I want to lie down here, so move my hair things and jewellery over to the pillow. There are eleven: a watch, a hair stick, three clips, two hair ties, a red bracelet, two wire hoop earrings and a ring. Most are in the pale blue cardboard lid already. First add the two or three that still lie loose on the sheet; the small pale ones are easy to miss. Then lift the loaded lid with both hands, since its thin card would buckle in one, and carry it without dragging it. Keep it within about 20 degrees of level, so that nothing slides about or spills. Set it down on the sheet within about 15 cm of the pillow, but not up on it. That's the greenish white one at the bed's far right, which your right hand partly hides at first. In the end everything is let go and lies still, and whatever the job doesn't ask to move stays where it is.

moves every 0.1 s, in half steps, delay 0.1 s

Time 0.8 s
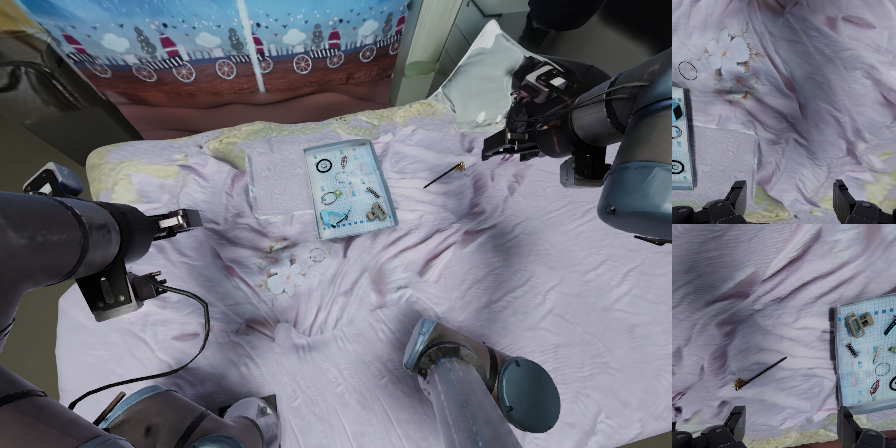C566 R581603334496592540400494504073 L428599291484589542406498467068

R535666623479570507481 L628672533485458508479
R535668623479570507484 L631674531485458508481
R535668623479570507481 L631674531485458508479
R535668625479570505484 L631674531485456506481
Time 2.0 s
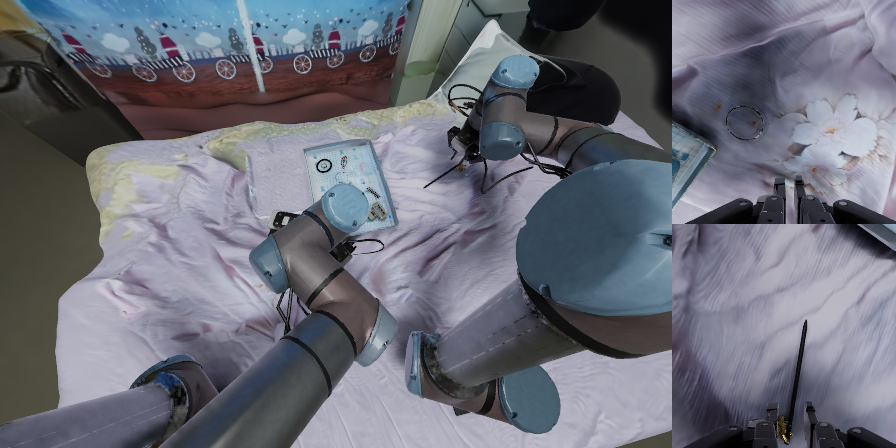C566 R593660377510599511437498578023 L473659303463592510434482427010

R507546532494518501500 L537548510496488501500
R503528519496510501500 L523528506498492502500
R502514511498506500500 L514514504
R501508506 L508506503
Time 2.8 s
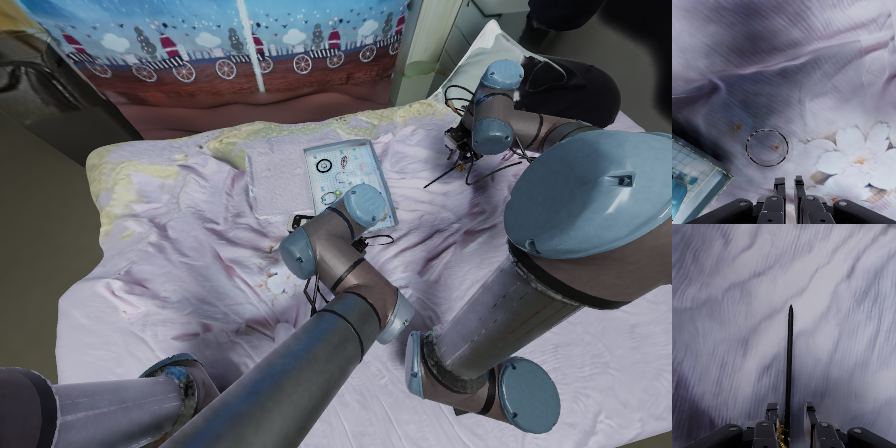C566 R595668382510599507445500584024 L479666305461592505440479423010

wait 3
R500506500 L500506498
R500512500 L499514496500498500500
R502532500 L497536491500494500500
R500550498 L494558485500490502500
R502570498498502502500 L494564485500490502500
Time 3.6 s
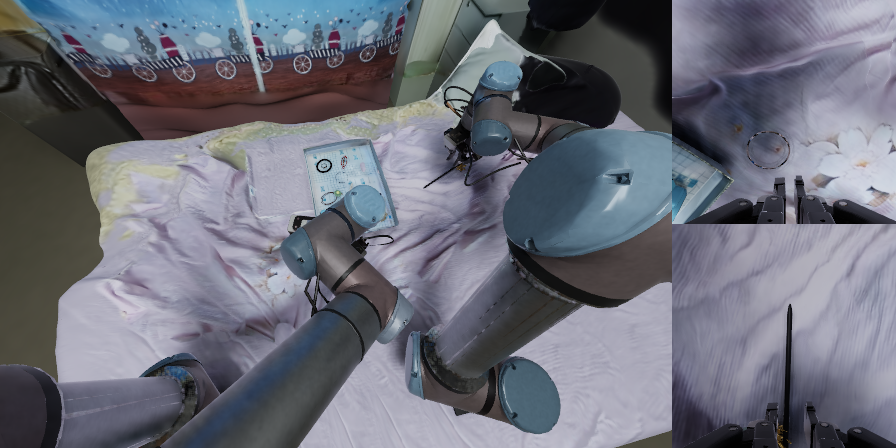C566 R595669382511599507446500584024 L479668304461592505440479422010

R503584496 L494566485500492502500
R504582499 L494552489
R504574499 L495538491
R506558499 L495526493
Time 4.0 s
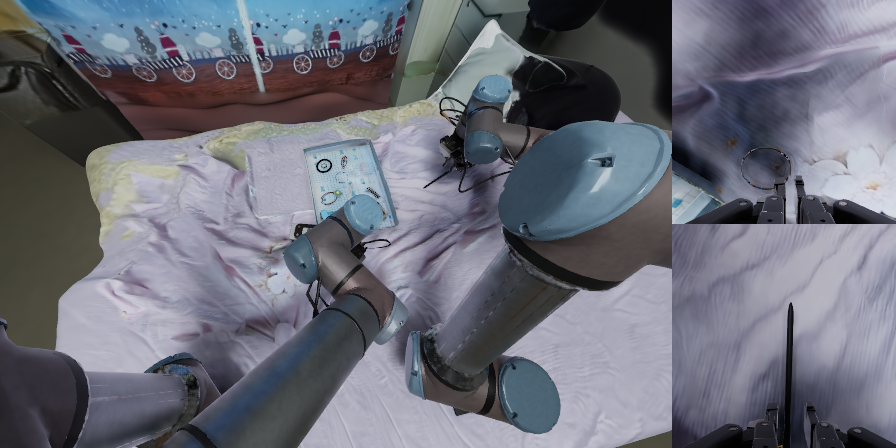C566 R595678382510599506446500584024 L479675303460592504443479420010

R504544499 L497518495
R504532499 L497514495
R504524499 L497510495
R504518499 L498508498
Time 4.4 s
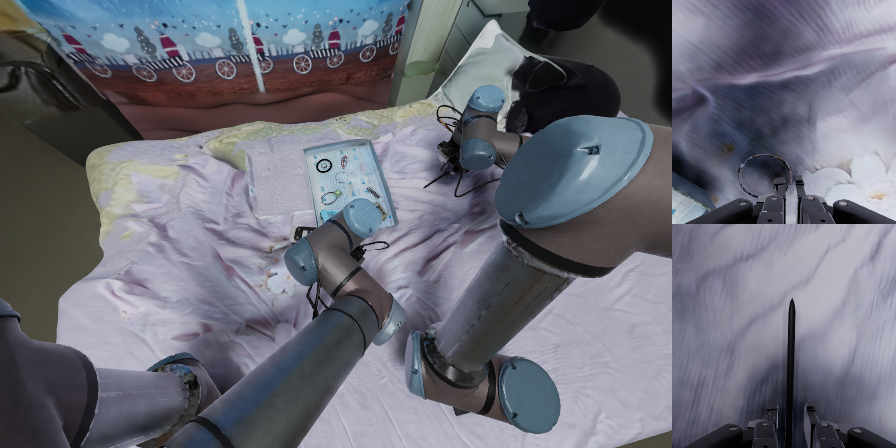C566 R595684382510599506446500584024 L478678303460592503444479420010

R502514498 L498506498
R502512498 L498504498
R502510498 L498504498
R502508498 L498504498
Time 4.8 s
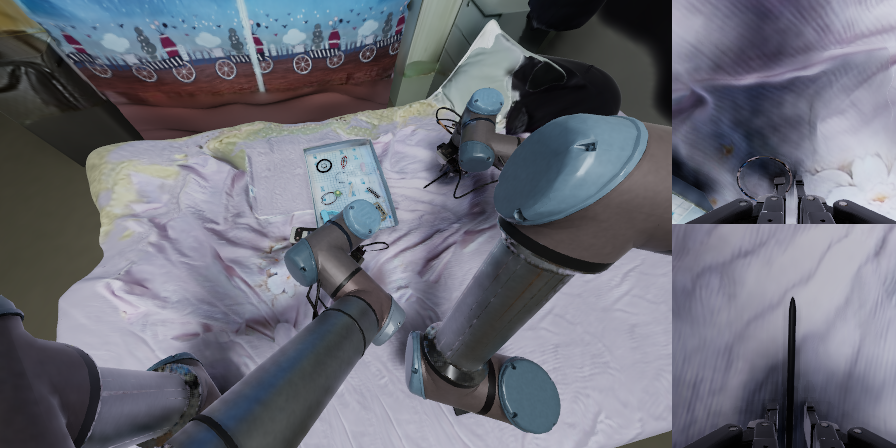C566 R595685382510599506446500584024 L478678302460592503444479420010

R502506498
R502506498
R502504498
hold
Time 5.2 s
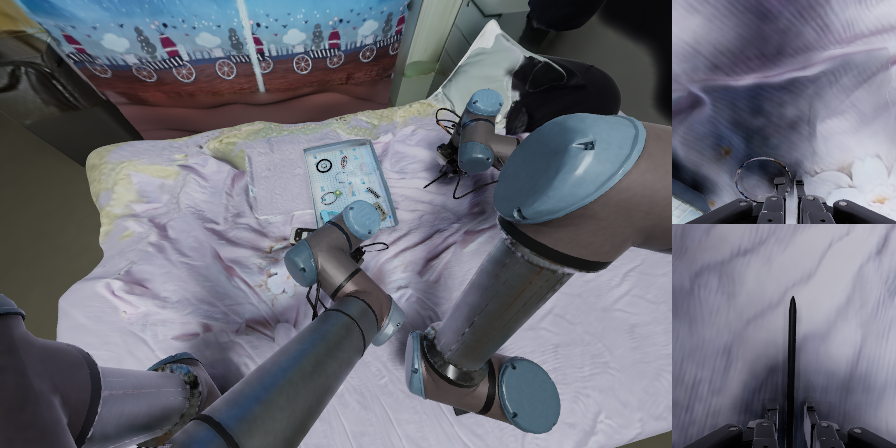C566 R595686382510599506446500584024 L478679302460592503444478420010

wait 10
R500502498500500500476 L500498500500500500491
R500502498500500500476 L500498500500500500491
R500502498500500500476 L500498500500500500491
R500502498
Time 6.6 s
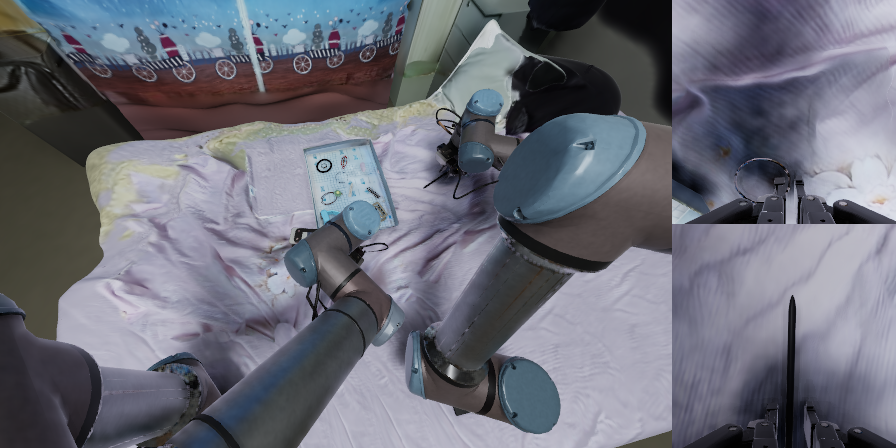C566 R595686383510599506446500584018 L478679302460592503444478420006

R500504498500500500487
R500502498500500500494
R500502498500500500494
R500500500500500500494
hold
R500498500
hold
R498490498 L502492502
R498482498 L502484502
R498458498 L503460505
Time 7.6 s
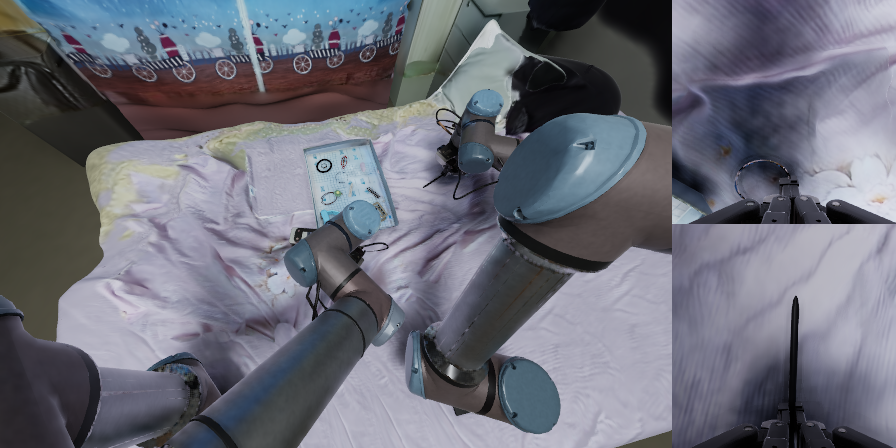C566 R595686382510599507446500584006 L478678302460592503444478420001

R496434499 L503440505
R498416500 L501422504
R498404500 L502410502
R498414500 L500420502
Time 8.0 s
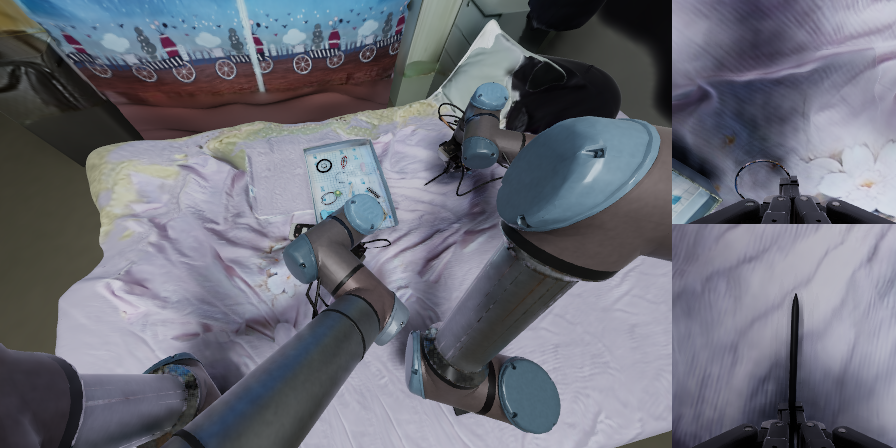C566 R595680382510599506446500584006 L478672303460592503444478420001

R498428502 L500434500
R498450502 L498456500
R498468502 L498474500
R498480502 L498486500
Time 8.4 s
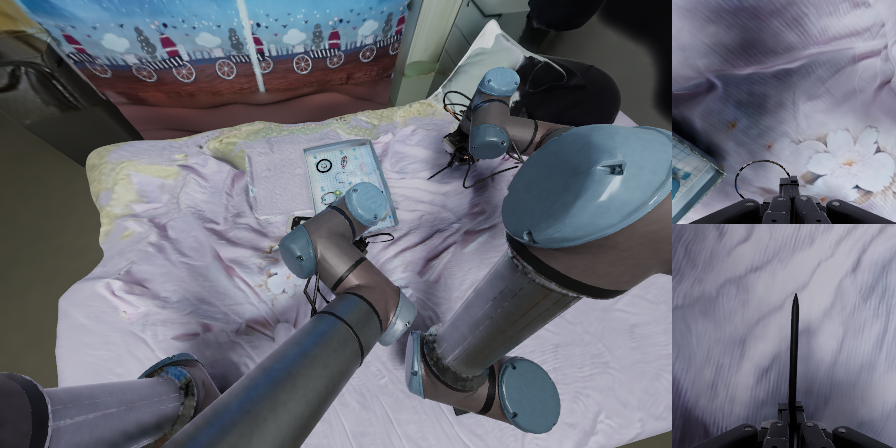C566 R595672382510599506446500584006 L479664303460592503444478420001

R498488502 L500492500
R498492500
R500496500
hold
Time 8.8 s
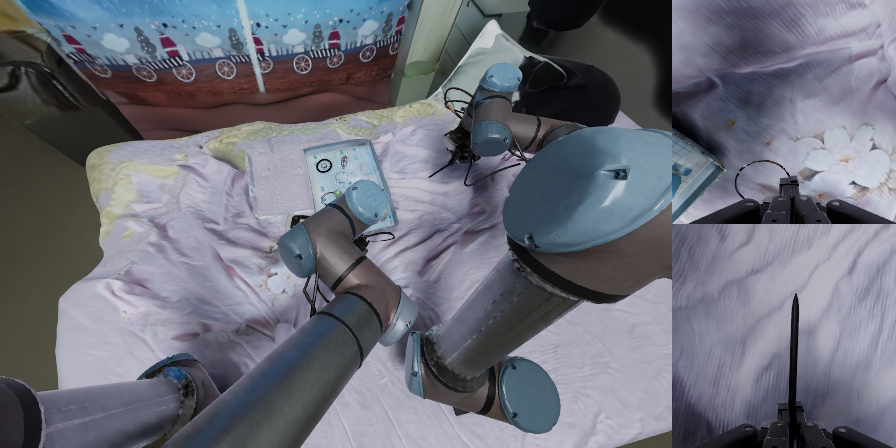C566 R595670382510599506446500584006 L478662303460592503444478420001

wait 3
L500502510
L501502520
L502502549503502496499
L505504574505504495499
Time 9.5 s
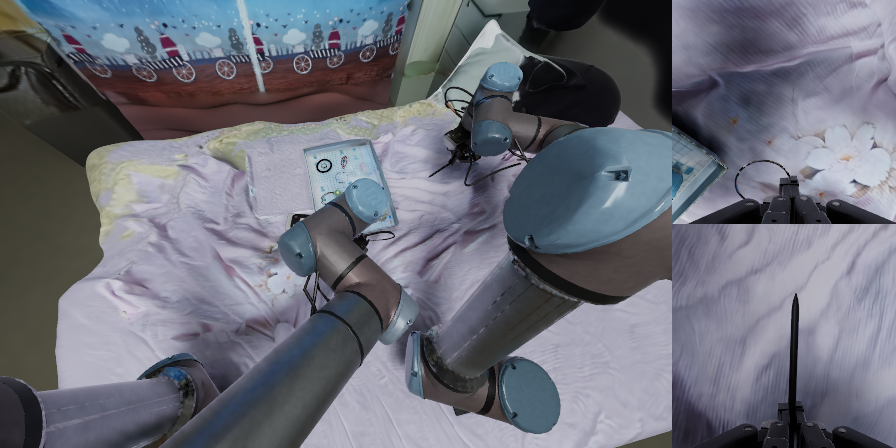C566 R595669382510599507446500584006 L479662304460592503444478420001

L506504614507508493499
L509504647509508491499
L511504676512510490499
L511506696512512488499
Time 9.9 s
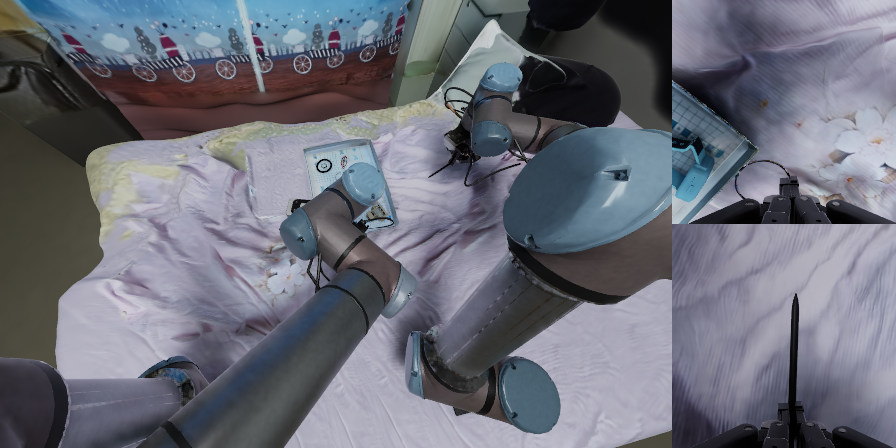C566 R595670382510599507446500584006 L479662316463593507441482421001

L509506710514512488499
L510506716514512488499
L510512718514512488499
L510516718514512488499
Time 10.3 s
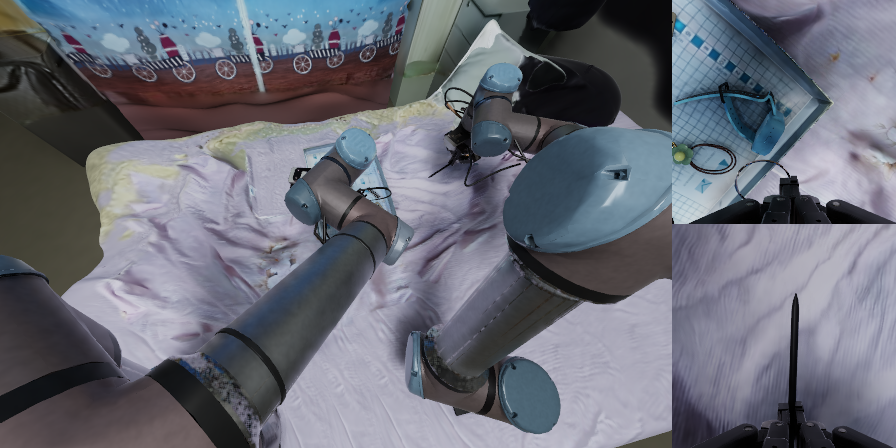C566 R595670382510599507446500584006 L481663340468594513437490423001

L508544694512512488499
L508570667512510490499
L505590620507508493499
L503602582505504495499
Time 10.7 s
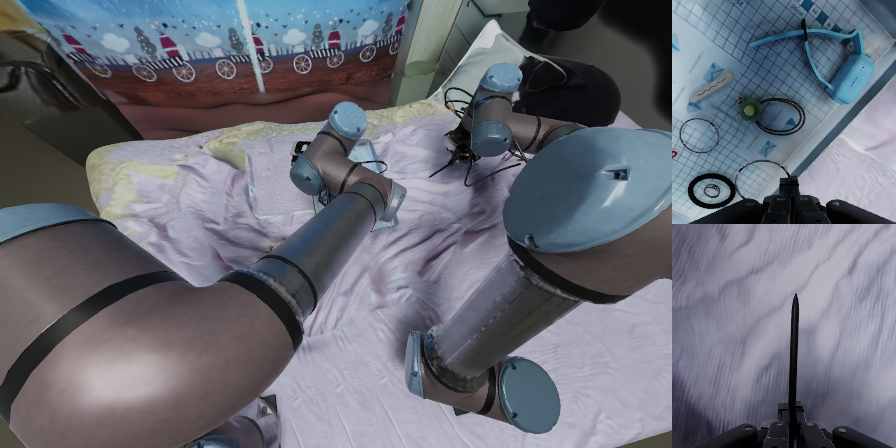C566 R595670382510599507446500584006 L482667364474594520433497426001

L501592547
L500580524
L500562512
L499550504
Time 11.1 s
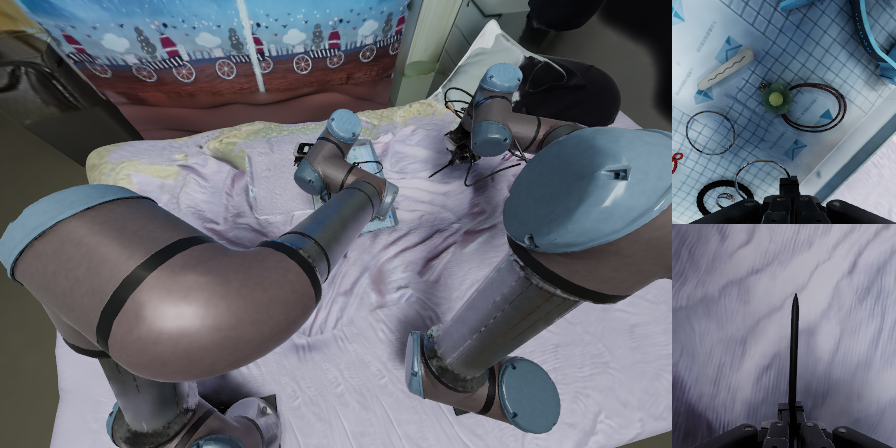C566 R595670382510599506446500584006 L483677371476595522432499427001

R492496501500496500494 L498536500
R482494501500492500494 L498526498
R457484503498482502494 L498516498500500502514
R434476506498472502494 L498510498500500502509
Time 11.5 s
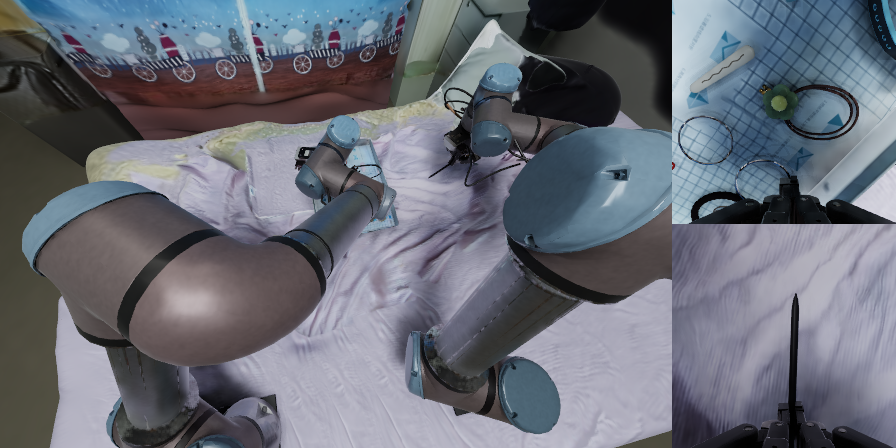C566 R594670382510599506445500584006 L483682372476595522432500427001

R399466508496458501494 L498508498500500502509
R371458510493446503494 L500504498500500500509
R340460511493434503494 L500492500
R318464512491424503494 L500482500
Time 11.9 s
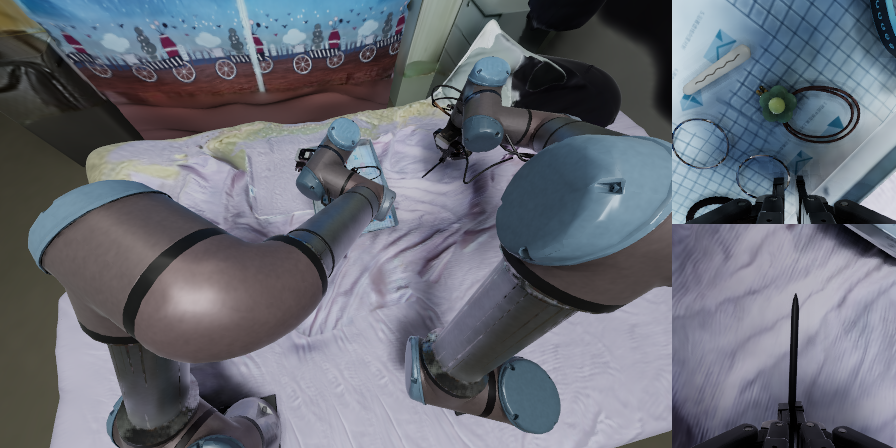C566 R584666383508599506433501574006 L482683372475594522432499427011

R304474511491418505494 L502458500
R296482512491414505494 L500434500
R292492510489412504494 L495404493498504498500
R290496511489410504494 L490386486499508494500
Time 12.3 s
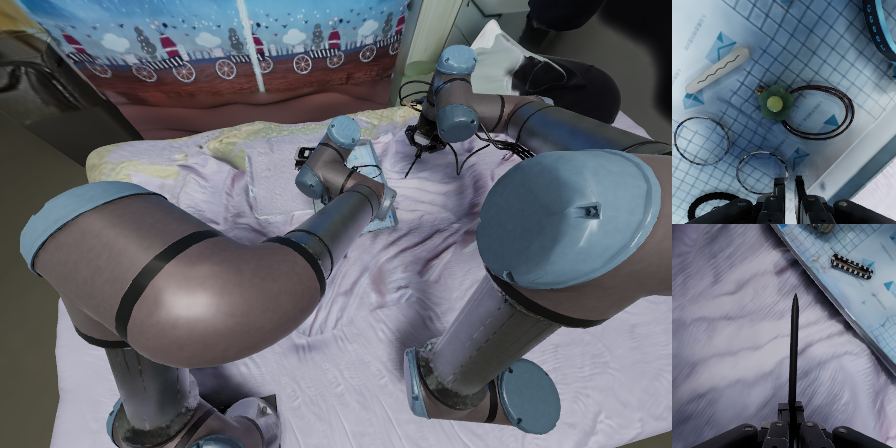C566 R561663385505600505412502548006 L482680371475594522432499427010

R288498511489410504494 L482398475493528481509
R288498511489410504494 L477414466489546468509
R300512509489414504494 L469440453485564457509
R312524509491416505494 L464458446484574449509
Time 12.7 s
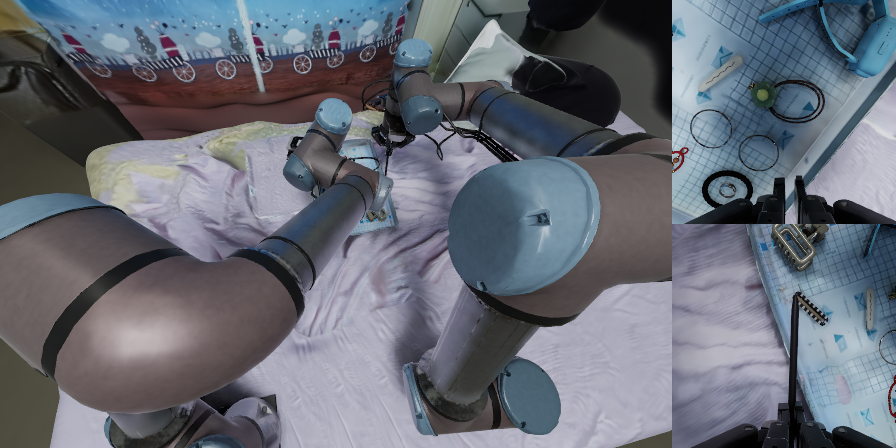C566 R539662386502600502402502517006 L481670369481596521427500432010

R355560505493438503494 L463470441484576447500
R396592504496458501494 L461476439484576447500
R437604500498476502494 L466480446487568453500
R464606500500488500494 L469482453488558458500
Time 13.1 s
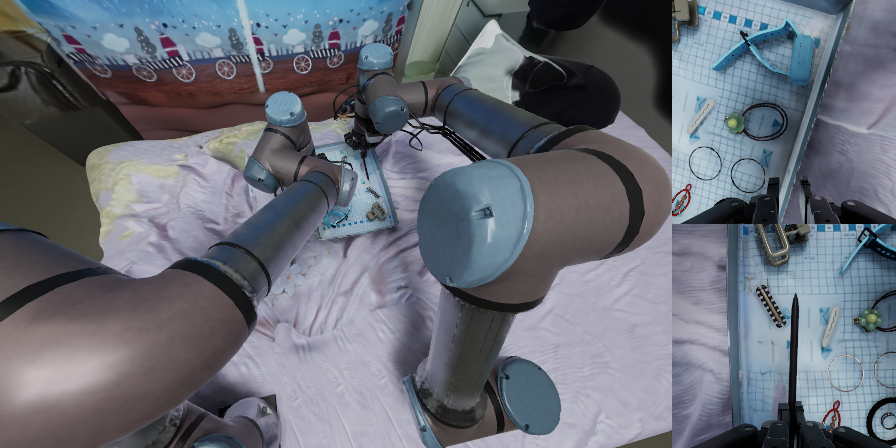C566 R518668387501600498401500485006 L476666362510599514410515459019

R482590499500494500494 L475484464491544468500
R490576498 L482486473494532477500
R494558499 L489488482496522485500
R496548499 L493490491499512492500
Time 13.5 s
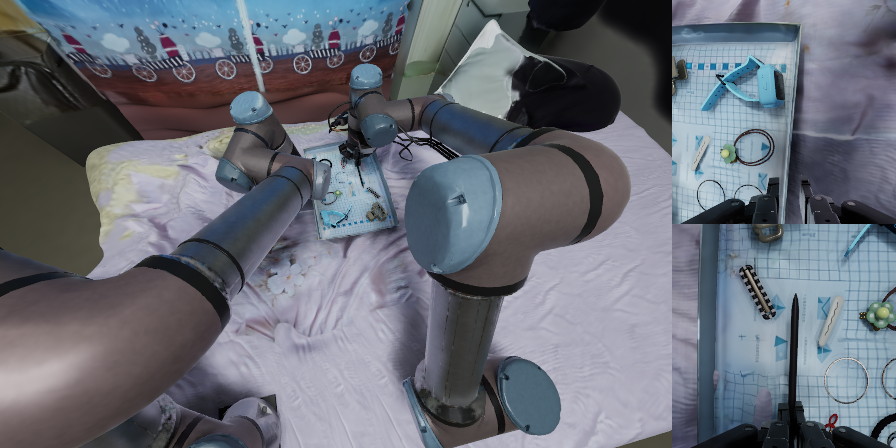C566 R515679387501600499402500481006 L473665357526596505406526477019

R498532498 L496490497501506494500
R498522498 L498490500
R498514498500500500514 L498490500
R498508498500500500513 L500490502
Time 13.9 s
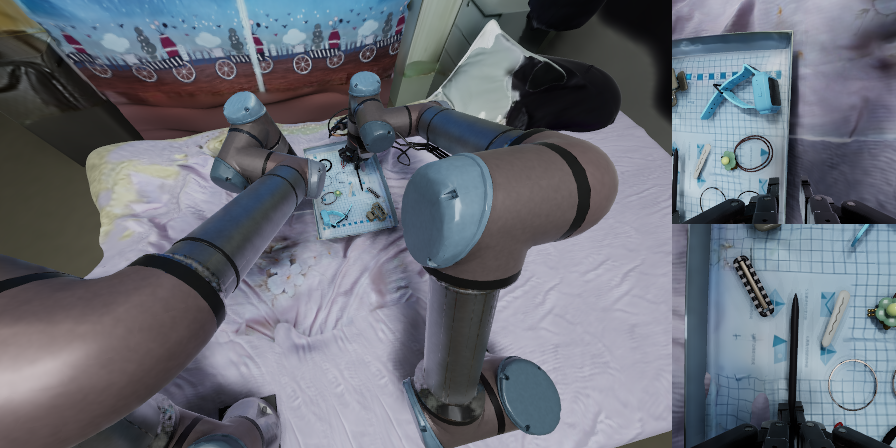C566 R515683387501600498402500481006 L473665356529596504406529481019

R498504500500500500513 L500492500
R498504500500500500513 L500494502
R498502500500500500508
hold
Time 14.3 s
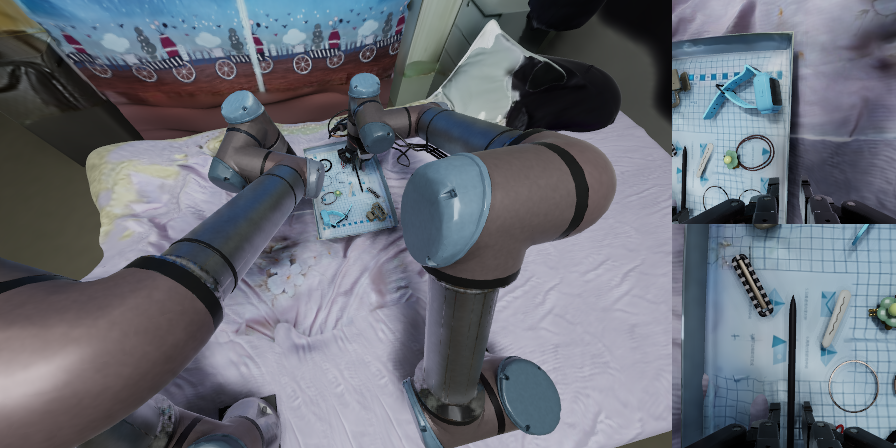C566 R515684387501600499402500481019 L473664356529595504406530481019

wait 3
R500490500
R500482500
R500460500
R500436502
R511406496
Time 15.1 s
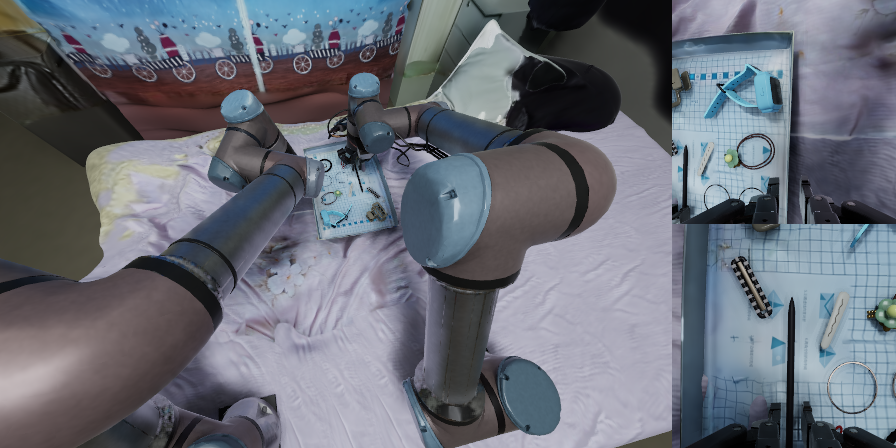C566 R514683387501600498402500481019 L472664356529595505406530481019

R524384488500500502500
R563394463499500508500
R599410441498500514500
R621438424497500518500
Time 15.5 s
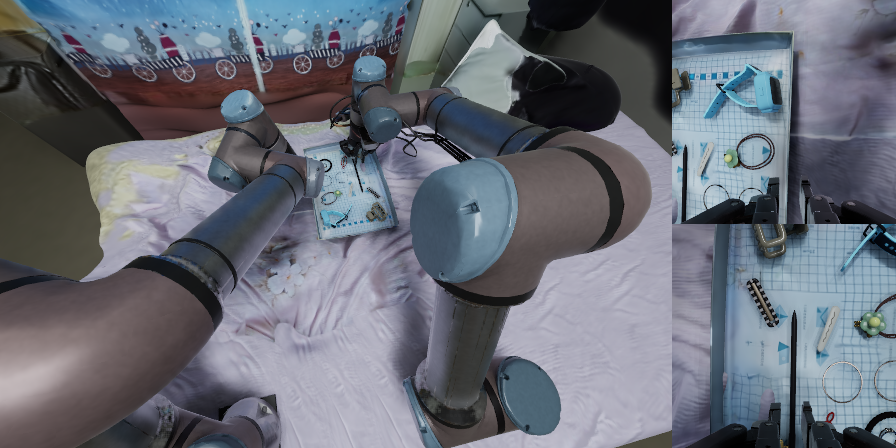C566 R517671385500600498402499481019 L472664356529595505406530481019

R633458414497500520500
R624472420497500518500
R610480430497500516500
R585486447498500514500
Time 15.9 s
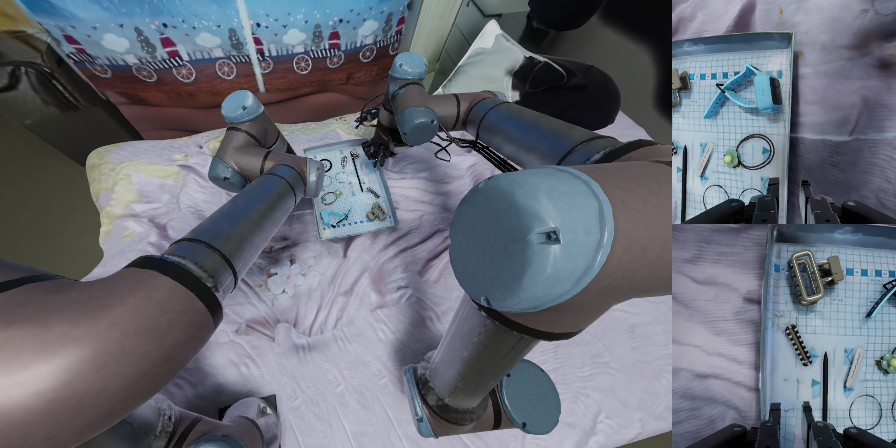C566 R532665376492600496402492481019 L472664356529596504406530481019

R563490459498500510500
R541494474499500506500
R525494486
R513496494
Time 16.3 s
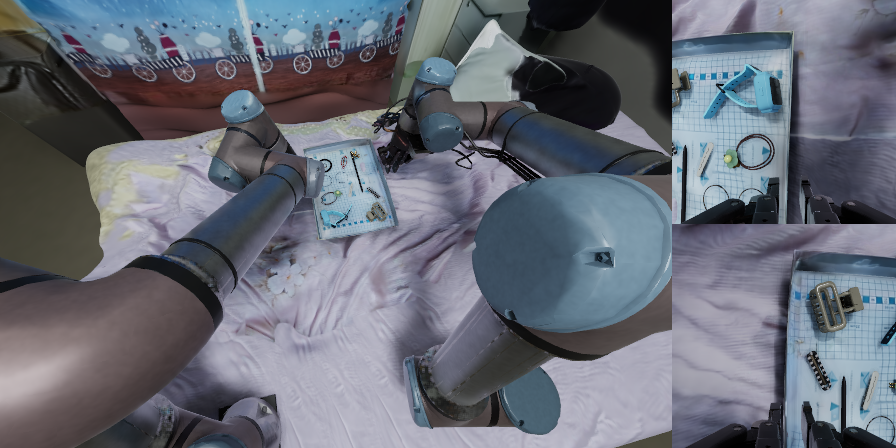C566 R540664370488599495403487481019 L472664356529596504406530481019

R509496497
R504496499
R504496501
R502496500
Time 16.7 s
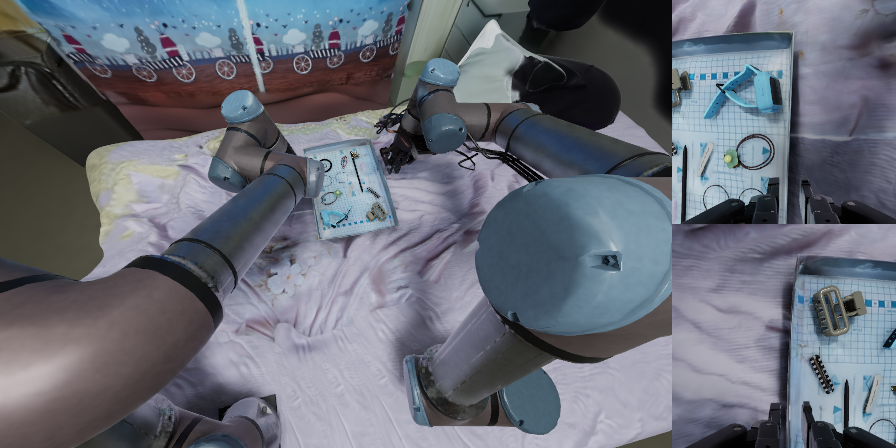C566 R542664369487599495403487481019 L472664356529595504406530481019

hold
hold
hold
hold
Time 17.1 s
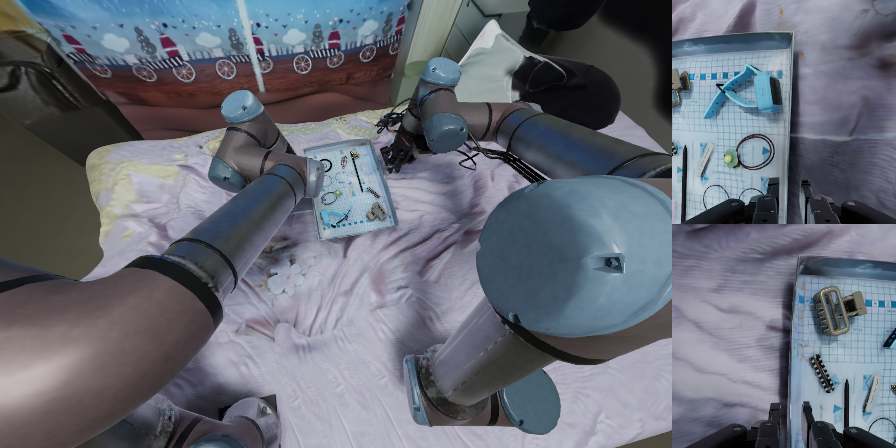C566 R542664369487599495403487481019 L472664356529595504406530481019

hold
R498508500 L502506498
R498514500 L504512501
R494532499 L510530502
R490550498 L516546503
R486570496 L522566503
R485584496 L526580502498502500500
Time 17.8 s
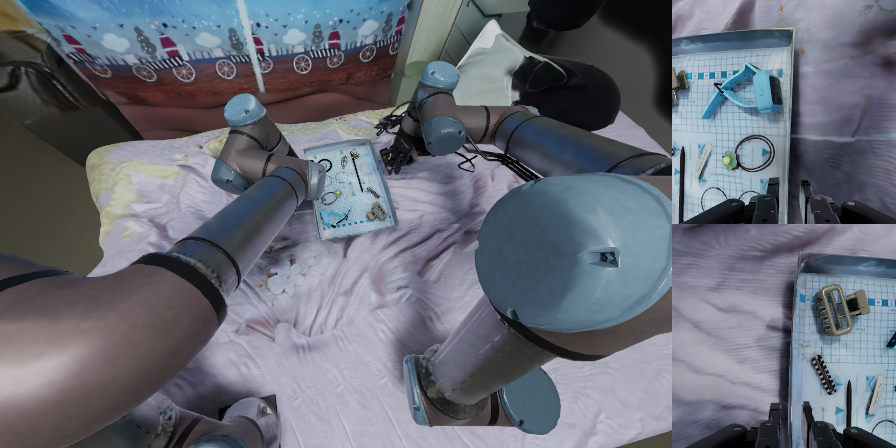C566 R542667369487599495403487481019 L473667356529595505406530481019

R486582496 L524578502
R486576496 L522572501
R490562496 L516556501
R492548497 L512544502
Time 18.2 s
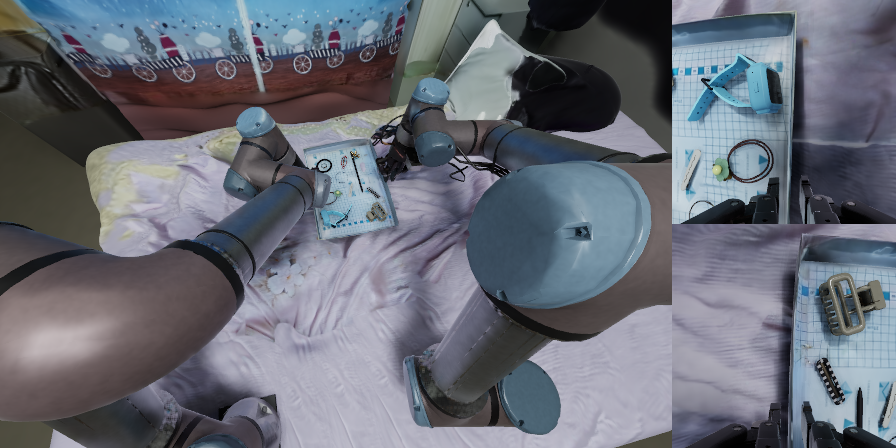C566 R540675369487599495403487481019 L476675357530595504406530481019

R494534499 L508530501
R494524499 L506522501
R496518499 L504514501
R496512499 L504510501
